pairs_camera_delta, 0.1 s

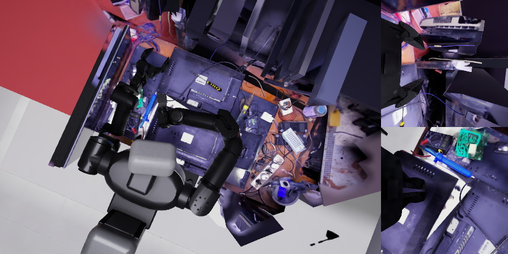R -130 -32 1370, 0 4 100, 99 -13 0, 3. L -157 -412 1270, 50 -80 33, 86 52 -3, 92. Camera 1462, 0 -4 -100

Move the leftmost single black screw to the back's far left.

R: position x=-1 y=+0 z=+5 rotation rx=+0.0 ry=-0.2 rz=+0.0 grip=-3
